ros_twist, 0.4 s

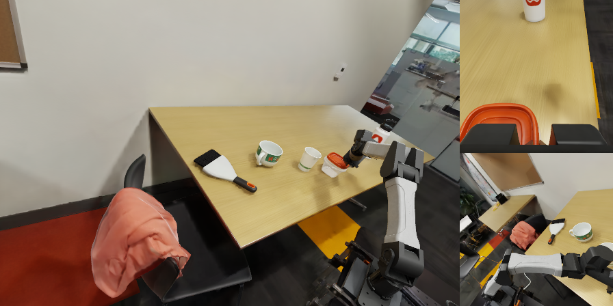R 596 280 101, 83 -1 -56, -6 -100 -7, 6. Camera -640 215 645, 71 43 -55, 65 -70 29

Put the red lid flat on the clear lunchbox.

twist: {linear: {x: 0.001, y: -0.002, z: -0.016}, angular: {x: 0.00, y: 0.00, z: 0.00}}
gripper: {position: 0.000}
